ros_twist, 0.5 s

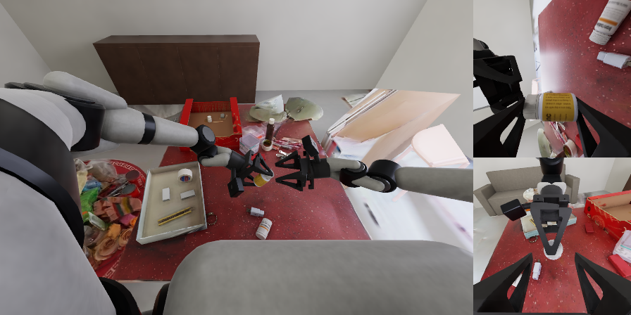R 390 -73 174, 13 94 -30, 99 -15 -6, 63. L 391 -27 139, -17 -83 -53, 3 53 -85, 65. Base. Camera 65 59 575, 69 0 -72, 0 -100 0

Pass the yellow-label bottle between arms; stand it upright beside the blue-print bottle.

right_twist: {linear: {x: 0.000, y: 0.065, z: -0.020}, angular: {x: 0.02, y: 0.01, z: 0.01}}
right_gripper: {position: 0.023}
left_twist: {linear: {x: 0.001, y: 0.000, z: 0.001}, angular: {x: 0.00, y: 0.00, z: 0.00}}
left_gripper: {position: 0.025}
cmd_vel: {linear: {x: 0.000, y: 0.000}, angular: {z: 0.000}}
